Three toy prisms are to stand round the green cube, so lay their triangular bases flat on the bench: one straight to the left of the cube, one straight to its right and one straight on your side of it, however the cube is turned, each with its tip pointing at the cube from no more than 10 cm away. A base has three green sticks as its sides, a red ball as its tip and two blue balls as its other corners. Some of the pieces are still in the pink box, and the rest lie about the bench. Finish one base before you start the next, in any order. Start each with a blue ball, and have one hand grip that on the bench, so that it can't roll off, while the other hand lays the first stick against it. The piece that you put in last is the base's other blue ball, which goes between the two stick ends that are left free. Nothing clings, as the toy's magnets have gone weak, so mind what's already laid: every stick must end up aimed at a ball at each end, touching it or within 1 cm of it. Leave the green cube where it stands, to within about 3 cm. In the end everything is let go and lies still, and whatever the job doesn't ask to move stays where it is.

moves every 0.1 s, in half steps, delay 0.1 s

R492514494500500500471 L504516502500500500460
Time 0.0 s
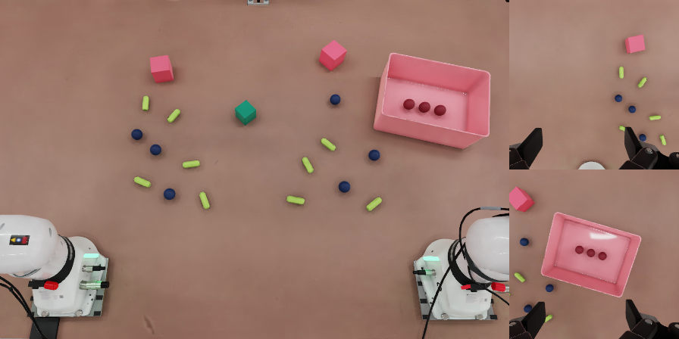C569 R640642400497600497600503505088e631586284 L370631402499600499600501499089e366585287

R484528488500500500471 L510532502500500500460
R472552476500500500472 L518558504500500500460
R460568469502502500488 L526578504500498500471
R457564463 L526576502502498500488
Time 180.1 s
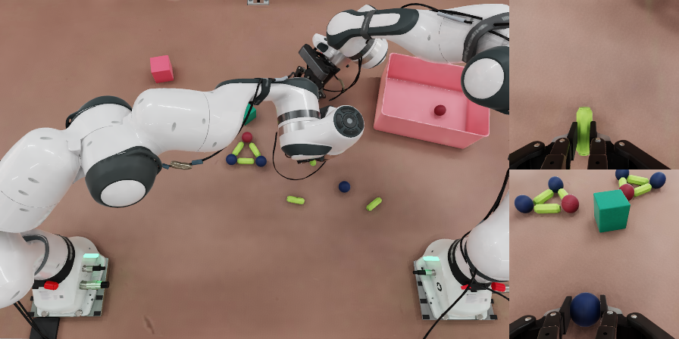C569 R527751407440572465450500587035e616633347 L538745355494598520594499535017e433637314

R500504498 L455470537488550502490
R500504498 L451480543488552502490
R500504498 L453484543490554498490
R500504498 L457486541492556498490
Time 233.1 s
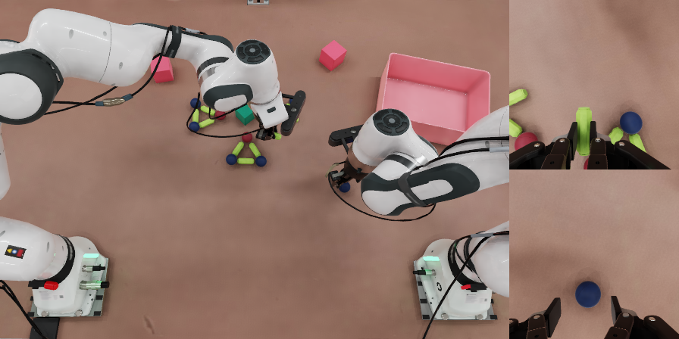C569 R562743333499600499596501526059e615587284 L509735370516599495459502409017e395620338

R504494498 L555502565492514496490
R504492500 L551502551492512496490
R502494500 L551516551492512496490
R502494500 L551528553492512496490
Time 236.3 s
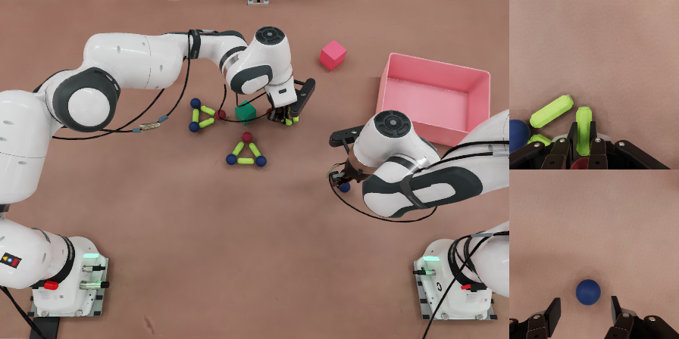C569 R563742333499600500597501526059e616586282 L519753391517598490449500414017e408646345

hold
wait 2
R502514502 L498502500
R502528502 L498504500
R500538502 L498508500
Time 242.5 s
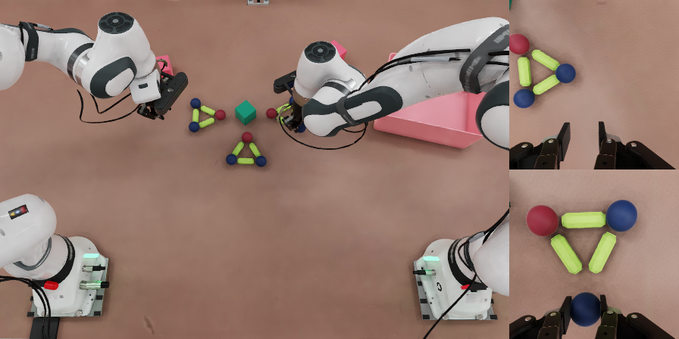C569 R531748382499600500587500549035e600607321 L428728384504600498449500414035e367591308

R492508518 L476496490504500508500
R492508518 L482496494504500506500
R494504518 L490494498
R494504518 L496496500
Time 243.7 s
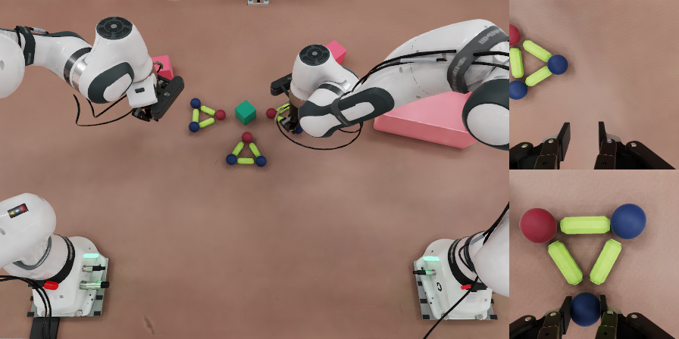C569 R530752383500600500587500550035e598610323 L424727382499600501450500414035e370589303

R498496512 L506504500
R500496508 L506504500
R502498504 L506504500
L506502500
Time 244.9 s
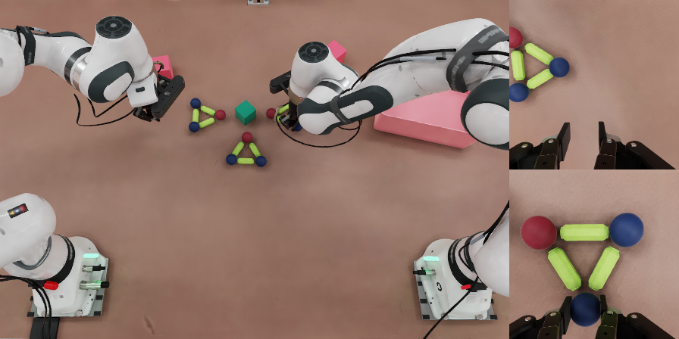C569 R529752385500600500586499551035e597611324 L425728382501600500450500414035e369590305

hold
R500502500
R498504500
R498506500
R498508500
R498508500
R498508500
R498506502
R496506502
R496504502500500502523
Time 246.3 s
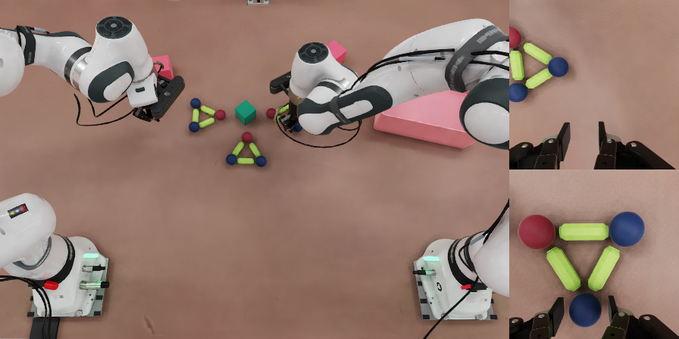C569 R530753385501600500586500551055e597611324 L424728382500600500449500414035e369590305

R498502500
hold
hold
hold
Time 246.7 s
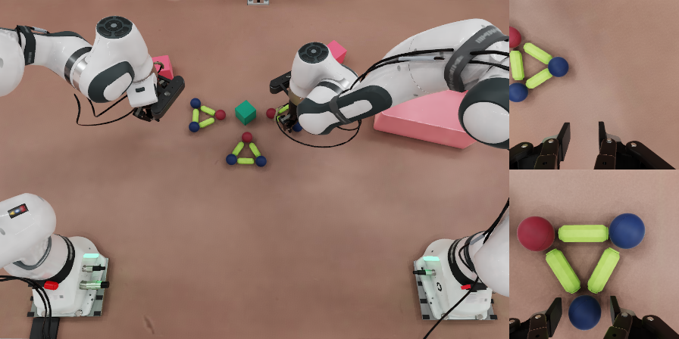C569 R529753386500600500586500551057e597611325 L424728382500600500449500414035e369590305

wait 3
R502482498
R502466498
R518436496
R534408495
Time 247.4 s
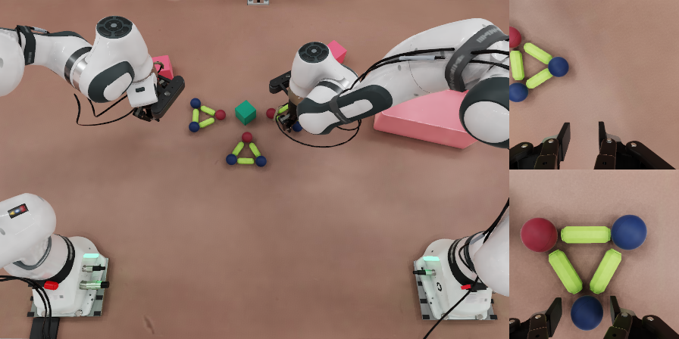C569 R529752386499600500586501551057e598611324 L424728382500600500449500414035e369590305

R574392489
R608386480
R624400472
R623418466
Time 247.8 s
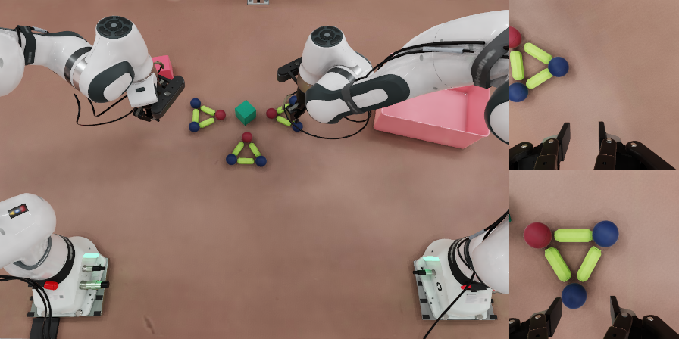C569 R536740388498600501586501552057e604604319 L424728382500600500449500414035e369590305

R615432462
R605442462
R601446464
R602446468
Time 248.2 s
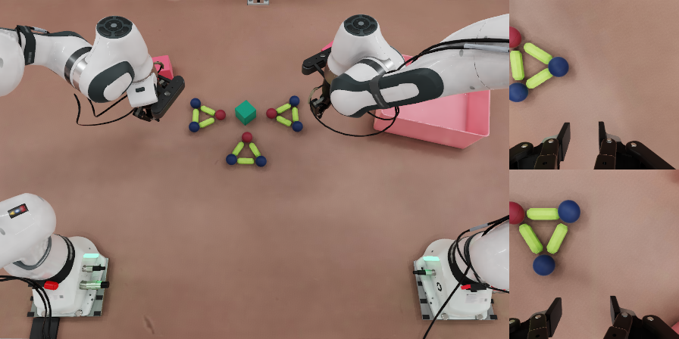C569 R552732387499600501586500552057e612596310 L424728382500600500449500414035e369590305

R602444470
R602442470
R598444470
R574454473
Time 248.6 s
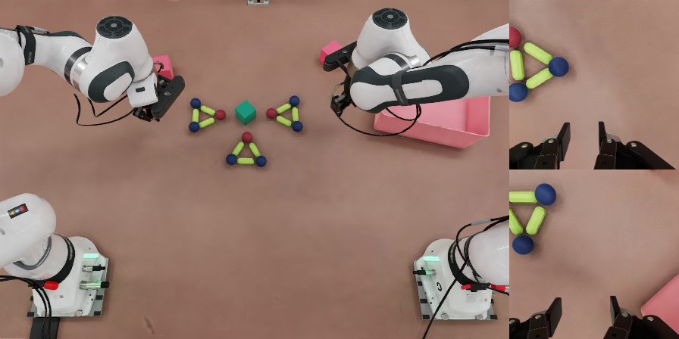C569 R565726385499600501585500552057e617591303 L424728382500600500449500414035e369590305

R566458475
R556462475
R552464477
R550464479
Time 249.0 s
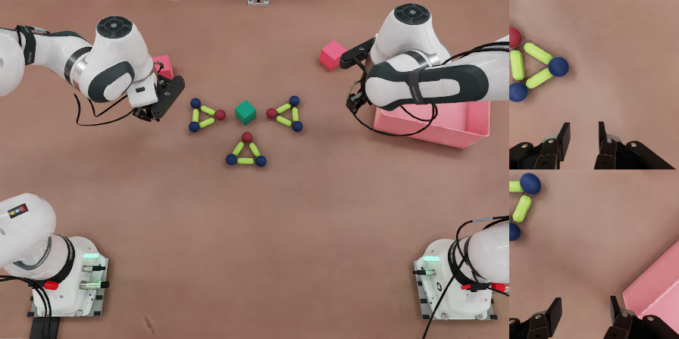C569 R574722384500600501585500552057e619589296 L424728382500600500449500414035e369590305

R542466479
R536468479
R530472482
R528472482
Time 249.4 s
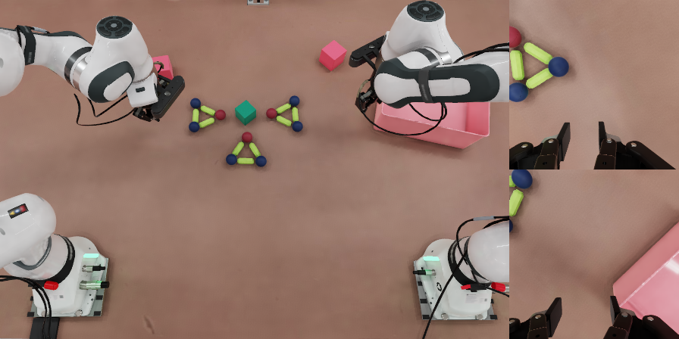C569 R580720384500600501585499552057e621588293 L424728382500600500449500414035e369590305

R526474482
R526474482
R522474482
R518476482
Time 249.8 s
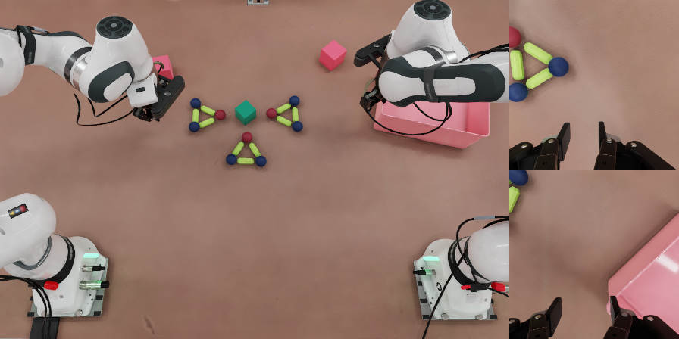C569 R582719383500600501585499552057e621587291 L424728382500600500449500414035e369590305

R512478484
R510480484
R508482484
R508482484
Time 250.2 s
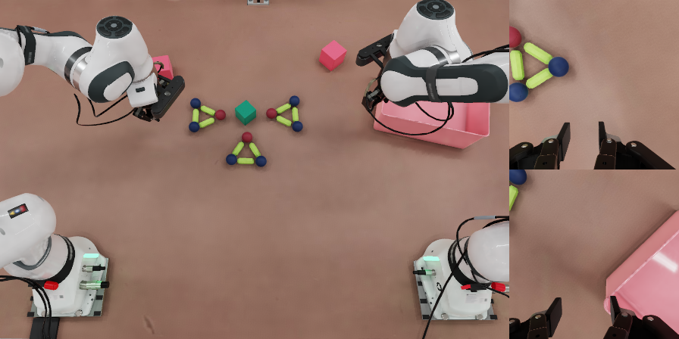C569 R583719383500600501585499552057e622587290 L424728382500600500449500414035e369590305

R506482486
R504486490
R500492492
R496498496
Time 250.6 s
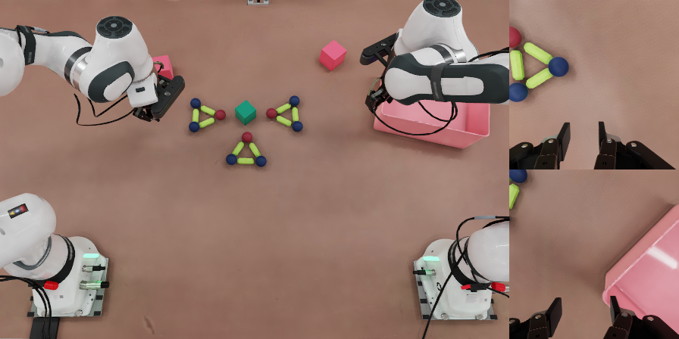C569 R585716382500600500586500551057e622586288 L424728382500600500449500414035e369590305

R494504498
R494506502
R496504504
R498504504
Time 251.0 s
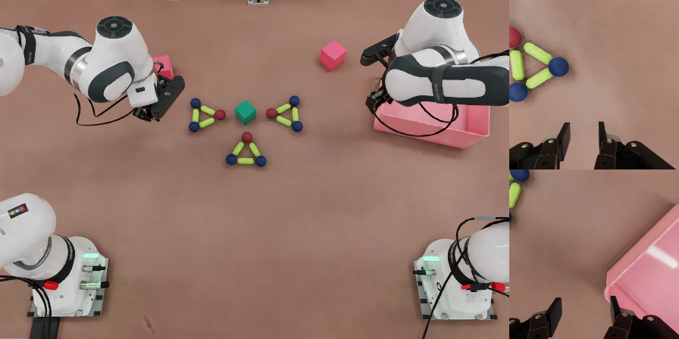C569 R584716381500600500586500551057e622586287 L424728382500600500449500414035e369590305

R498504504
R498504504
R496504504
R496504504
R496504504
R496504504
R498504504
R498502506
R498500506
R498500506
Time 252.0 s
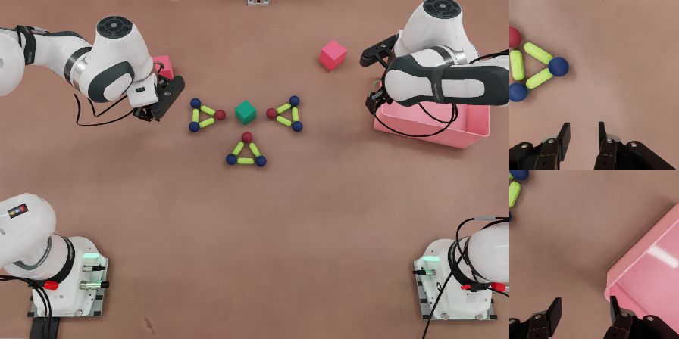C569 R584716381500600500586500551057e622586287 L424728382500600500449500414035e369590305

R498500504
hold
hold
hold
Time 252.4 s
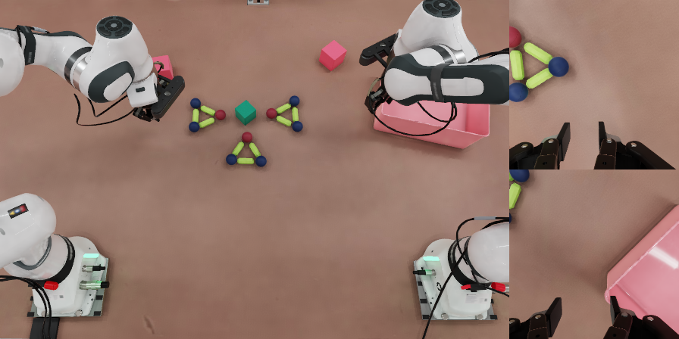C569 R584716381500600500586500551057e622586288 L424728382500600500449500414035e369590305

hold
hold
hold
hold
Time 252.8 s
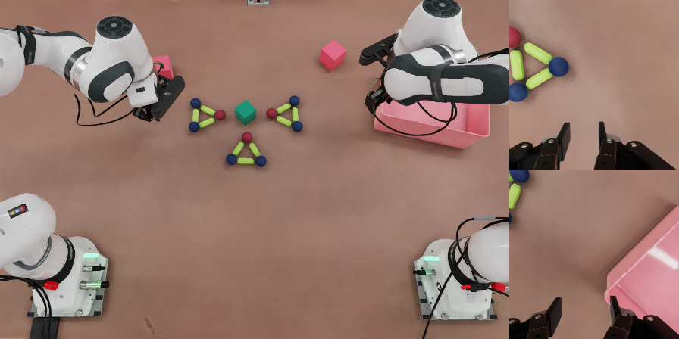C569 R584716381499600500586500551057e622586288 L424728382500600500449500414035e369590305

hold
hold
hold
hold
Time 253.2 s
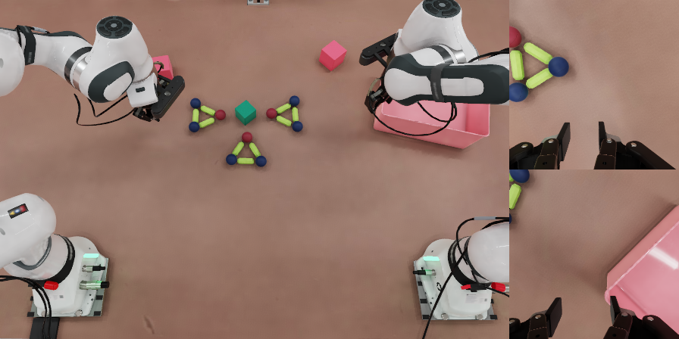C569 R584716381499600500586500551057e622586288 L424728382500600500449500414035e369590305

hold
hold
hold
hold
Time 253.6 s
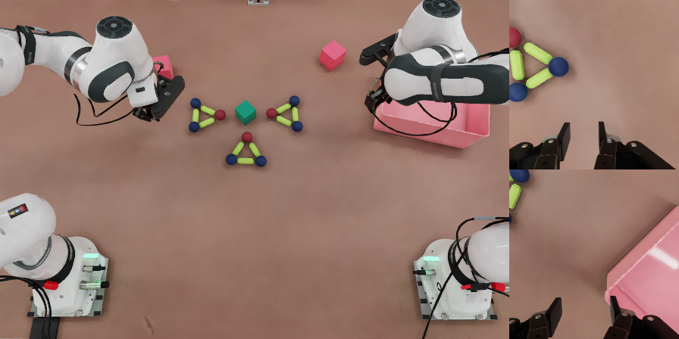C569 R584716381499600500586500551057e622586288 L424728382500600500449500414035e369590305

done
